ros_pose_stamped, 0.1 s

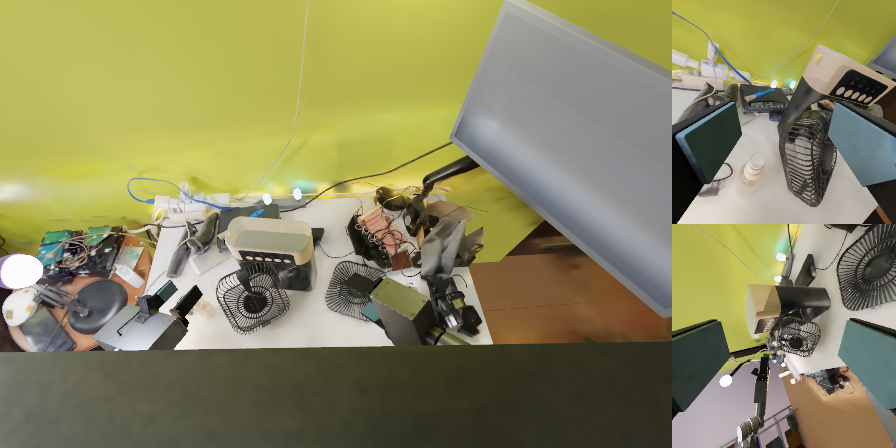R 277 -48 254, 61 64 -47, -32 -34 -88, 82. L 318 330 186, 88 -40 -27, -29 -89 35, 70. Base. Camera 75 0 836, 53 0 -85, -1 -100 -1
right_pose: {position: {x: 0.2766, y: -0.0479, z: 0.2539}, orientation: {x: -0.796, y: 0.316, z: -0.194, w: 0.478}}
right_gripper: {position: 0.0820}
left_pose: {position: {x: 0.3177, y: 0.3303, z: 0.1863}, orientation: {x: 0.798, y: -0.020, z: 0.555, w: 0.235}}
left_gripper: {position: 0.0704}
base: {forward: 0.0000, left: 0.0000, turn_left: 0.000}

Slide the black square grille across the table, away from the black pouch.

right_pose: {position: {x: 0.2766, y: -0.0478, z: 0.2539}, orientation: {x: -0.796, y: 0.316, z: -0.194, w: 0.479}}
left_pose: {position: {x: 0.3177, y: 0.3307, z: 0.1864}, orientation: {x: 0.798, y: -0.020, z: 0.555, w: 0.235}}
